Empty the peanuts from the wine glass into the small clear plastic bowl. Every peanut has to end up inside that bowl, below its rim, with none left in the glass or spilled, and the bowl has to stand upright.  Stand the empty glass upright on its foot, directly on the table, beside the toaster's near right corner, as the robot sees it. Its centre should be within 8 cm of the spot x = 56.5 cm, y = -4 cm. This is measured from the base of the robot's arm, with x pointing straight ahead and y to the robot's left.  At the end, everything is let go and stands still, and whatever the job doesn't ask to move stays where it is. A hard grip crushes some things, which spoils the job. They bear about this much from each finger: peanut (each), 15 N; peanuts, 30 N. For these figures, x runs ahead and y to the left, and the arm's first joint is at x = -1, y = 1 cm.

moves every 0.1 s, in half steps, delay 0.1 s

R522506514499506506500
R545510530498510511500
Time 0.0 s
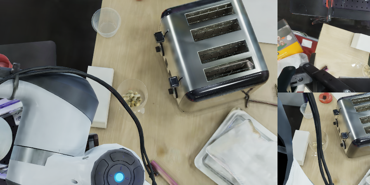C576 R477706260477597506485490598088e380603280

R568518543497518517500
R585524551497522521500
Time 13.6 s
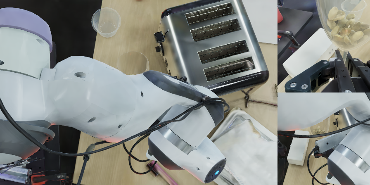C576 R497757318447557563583520552010e455628288

R442470510446496498490
R443478512445496496490
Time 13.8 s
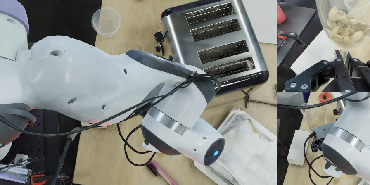C576 R494754319446565554582527550010e449622291

R445488515445496496490
R449494517445496496490
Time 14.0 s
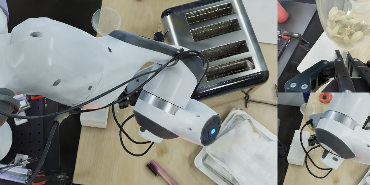C576 R491753321446571544582533547010e445619294

R452500522445496496490
R456506525446496495490
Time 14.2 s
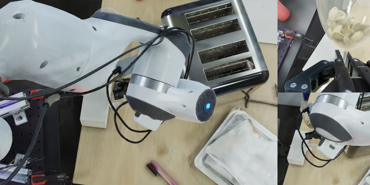C576 R488753324445577533581539543010e440616297

R461512531446496495490
R467514534449496496490
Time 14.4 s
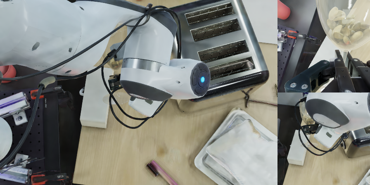C576 R485754327445581522581545538010e438615300

R477512523462496494490
R485512520468496495490
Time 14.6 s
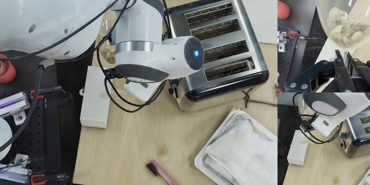C576 R483755330445583512581549533010e436615303

R490512514472498495490
R495512511473498496490
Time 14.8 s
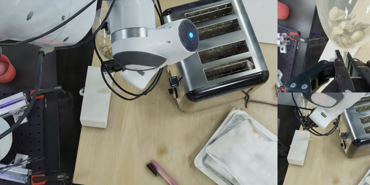C576 R481756333446584505581550530010e435615305

R499512510479496497490
R502512511482496498490
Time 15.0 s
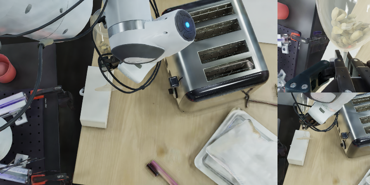C576 R480756334446584501581552527010e435615307

R507514510483496500490
R507514510483496500490
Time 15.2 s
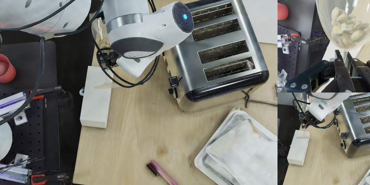C576 R480756336447585498582552525010e435615308

R507512510483496500490
R505512511483496500490
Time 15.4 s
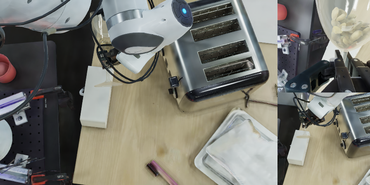C576 R480757337447585495582552523010e435616309

R503508505487496502490
R503504501491496501490
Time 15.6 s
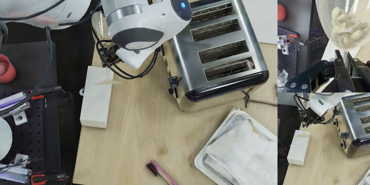C576 R480758338448585492582553522010e436617311

R504502495494496502490
R504500492494496502490
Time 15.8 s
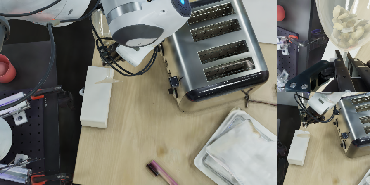C576 R480759339448585491582553521010e436617312

R504498492494496502490
R503498493495496503490
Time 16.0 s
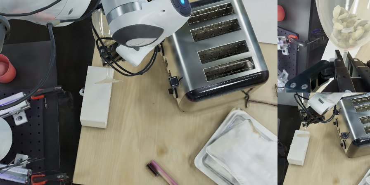C576 R480759339448585491582553521010e436617312

R503498493497496502490
R502500492497496502490
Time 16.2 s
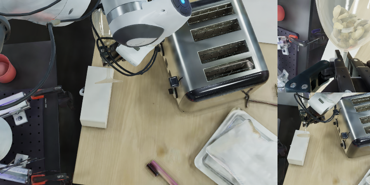C576 R480758339448585491582553521010e436617312

R502500492497496502490
R502500492497496502490
R502500492497496502490
R502500492497496502490
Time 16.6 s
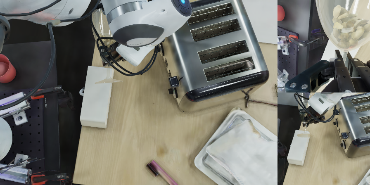C576 R480758339448585491582553521010e436617312

R502500492497496502490
R503500493
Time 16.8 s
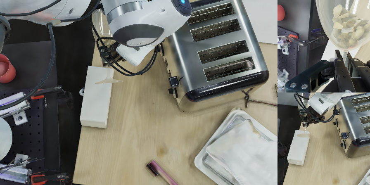C576 R480758338448585490582553521010e436617312

R502500496
hold
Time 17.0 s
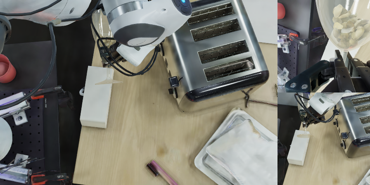C576 R480758338447584489582554521010e436618312

hold
hold
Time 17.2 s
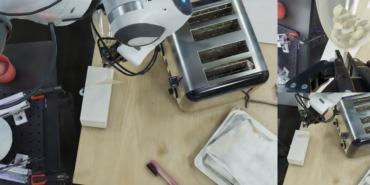C576 R480758338447584489582554522010e436618312

hold
R501500497486500500490
R501500497472500497490
R498500501462498497490
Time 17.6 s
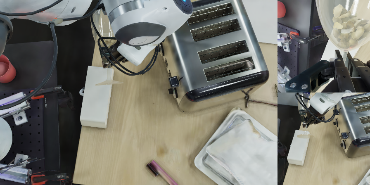C576 R480758337447584486581555520010e437618312

R498502508456498496490
R497496514453498495490
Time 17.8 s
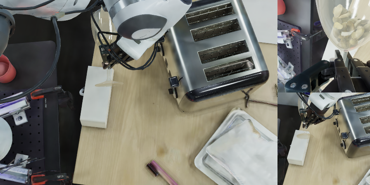C576 R480758336448582478582556514010e437619314

R500490514453498495490
R501484516453500495490
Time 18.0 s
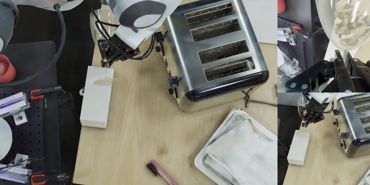C576 R479757337449580468582556508010e437621317

R505478518453500495490
R507474522453500495490
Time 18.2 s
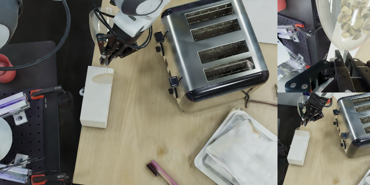C576 R479755338449576458583556502010e437623321

R508472523453500495490
R508474526456500496490
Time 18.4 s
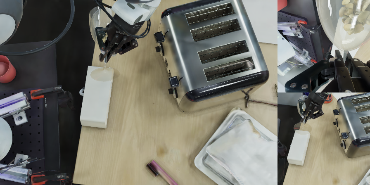C576 R478753340450570450583555495010e438625325

R509476528459500496490
R509478528463498496490
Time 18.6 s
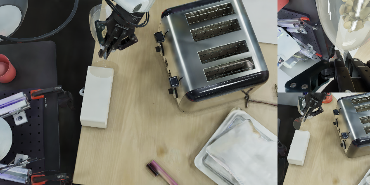C576 R478750341450565442583554488010e438628328

R509480528466498496490
R509482528469498497490
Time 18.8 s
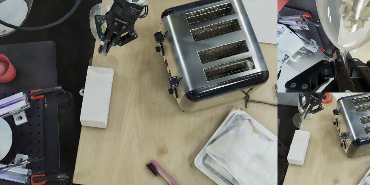C576 R478748343451559437584552483010e439632332

R506482527472498497490
R508484526474498498490
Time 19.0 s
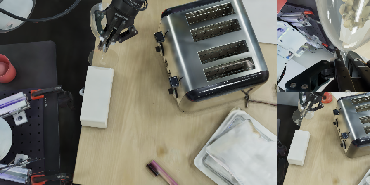C576 R478747345451555432584550479010e439635335

R507486524476498497490
R507488524479498497490
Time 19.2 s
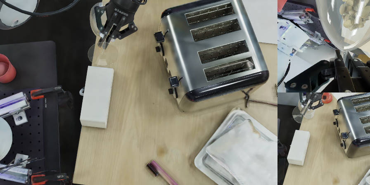C576 R478745346451550429584548476010e440638337

R505488525479498497490
R505488525480498499490
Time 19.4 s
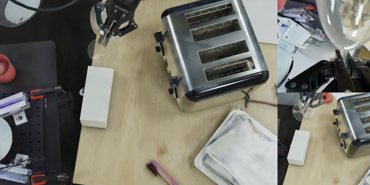C576 R478744348451546426585546473010e440641339

R503488527480498499490
R505488528480498499490
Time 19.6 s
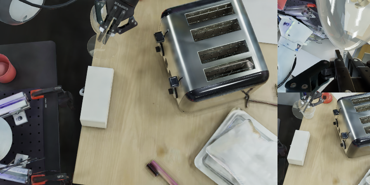C576 R478743349451543424585545471010e440644341

R504488531481498496490
R506490530482498498490
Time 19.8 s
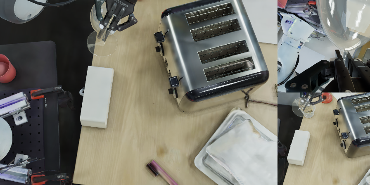C576 R478742350451539422585543468010e441647343

R505492528483496497490
R505494525486496497490
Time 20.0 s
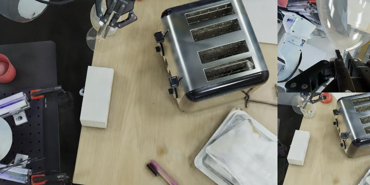C576 R478740352451535420585541466010e441650345

R504494524487496499490
R502494525487498499490
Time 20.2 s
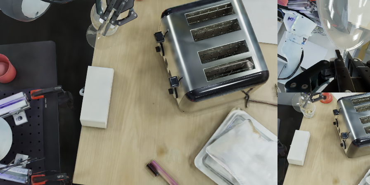C576 R478740353452532419585539465010e441653346

R502494525487498499490
R503498519492498498490
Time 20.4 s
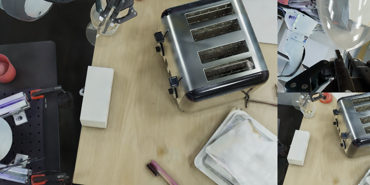C576 R478739355452530418585538464010e441656347

R503502515494496499490
R502502511
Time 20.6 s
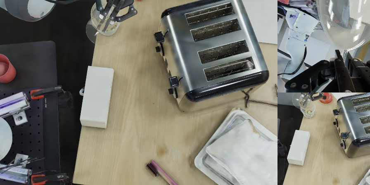C576 R478739355452528417585537463010e442658348

R501500509
R500498507
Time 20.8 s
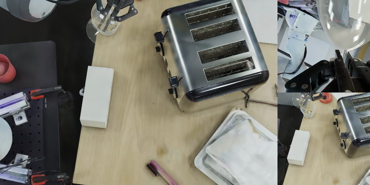C576 R478739356452527417585537463010e442659348

R500498507
R500498507
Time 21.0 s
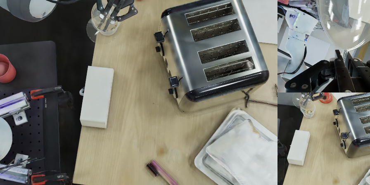C576 R478739356452527417585536463010e442659348

R500498507
R499500506
R499500506
R499500506
R499500506
R499500506
R499500506
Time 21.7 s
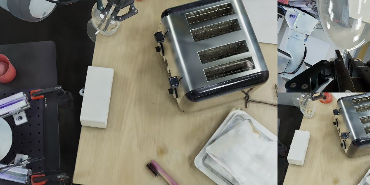C576 R479739356452527417585536463010e442659349

R499500506
R499500506
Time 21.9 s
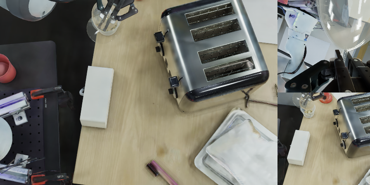C576 R479739356453527416586535463010e441660349

hold
hold
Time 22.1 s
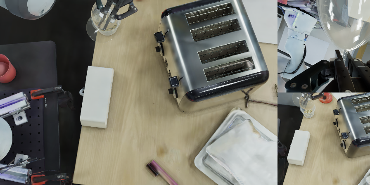C576 R478739357454527416586535464010e441660349

hold
hold
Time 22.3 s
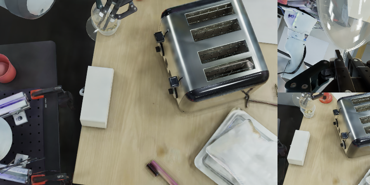C576 R478739357454527415587535464010e441660350

hold
hold
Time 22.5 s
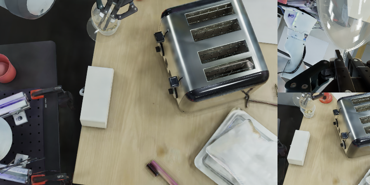C576 R479739357454527415586535464010e441660350

hold
hold
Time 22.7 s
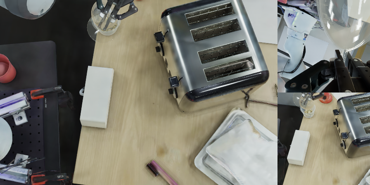C576 R479739357454527415586536464010e441660350

R498498489511504498490
R498496479521504495490
R499494462535506491490
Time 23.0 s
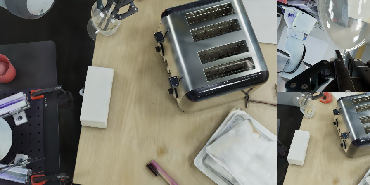C576 R479739356454528416586536465010e441659349

R495484446544508487490
R487478431550510485490
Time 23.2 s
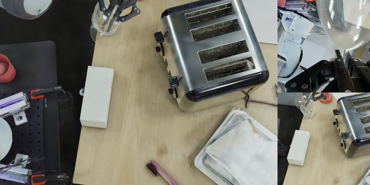C576 R481741355454535418587537467010e440655347

R478474421555510485490
R474480414558510485490
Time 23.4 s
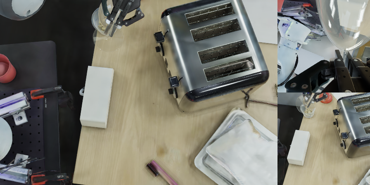C576 R483740352454545424588537469010e439645343

R470486412558508485490
R470494412558508485490
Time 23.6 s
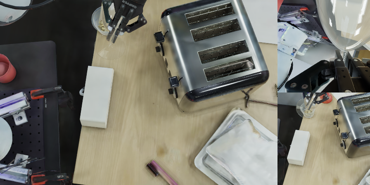C576 R485738346454556431588538472010e437635336

R471498414558508485490
R474502419559508484490
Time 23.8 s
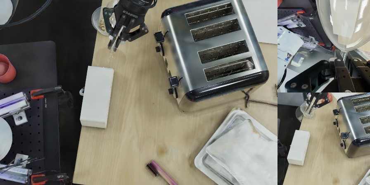C576 R486738340455566440589538475010e434626328

R479506422559508484490
R484506426560508481490
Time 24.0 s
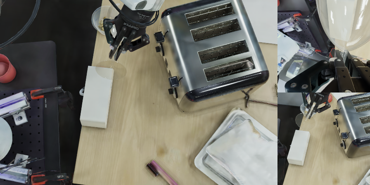C576 R487738334456575450590539479010e431619320

R487508431560508481490
R492508435560506481490
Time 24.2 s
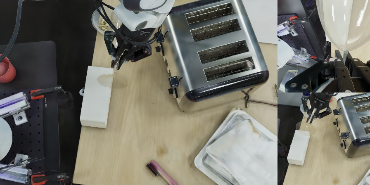C576 R488739328458582462591538482010e428614313

R497510439558506483490
R504510445557506481490
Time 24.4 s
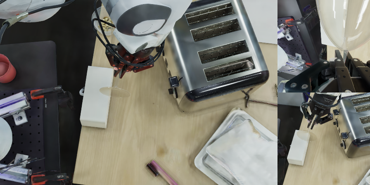C576 R490740323460588474592537486010e426610306

R509512448557508481490
R514514452556508479490
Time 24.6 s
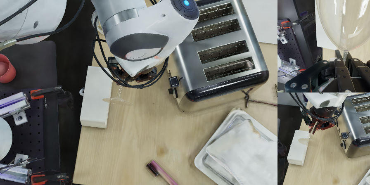C576 R492741318463592488593536489010e424608300

R518514454554508480490
R523514458554508480490
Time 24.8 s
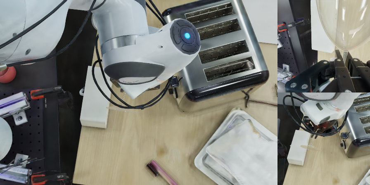C576 R495742314467594502594533492010e423607296

R526514460554508480490
R532516462551508480490
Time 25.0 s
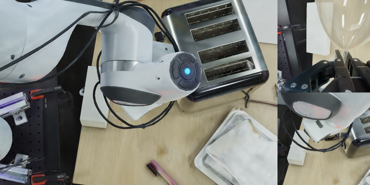C576 R498743310470594516595531495010e423607294

R536520461550508481490
R540526463548508482490
